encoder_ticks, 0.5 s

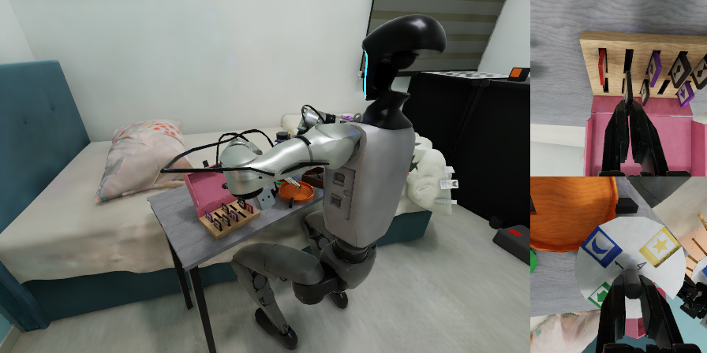R joints -76 -34 53 6 -23 -72 67, 225 40 207, -4 52 -85, -67 62 41, 15. L joints -18 76 -20 -22 49 -46 -54, 234 223 164, 34 1 -94, -9 100 -3, 4. Camera -272 501 563, 70 -51 -49, -59 -81 0
1185,1658,2649,2117,1791,1229,2815,15,1847,2916,1816,1798,2603,1530,1435,4

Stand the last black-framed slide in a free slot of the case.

1185,1658,2649,2117,1791,1229,2815,0,1854,2898,1806,1800,2631,1537,1442,0
